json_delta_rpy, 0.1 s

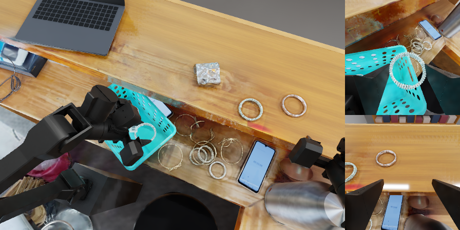R 351 -307 285, 77 1 -64, 2 -100 0, 86. L 233 143 200, 39 -55 -74, -68 -71 18, 57. Camera 115 3 779, 32 13 -94, 38 -93 0

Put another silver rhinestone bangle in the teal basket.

{"left": {"position": {"x": 13.0, "y": 6.5, "z": -35.8}, "rotation": {"roll": 2.8, "pitch": 0.5, "yaw": -2.0}, "grip": 0.19}}
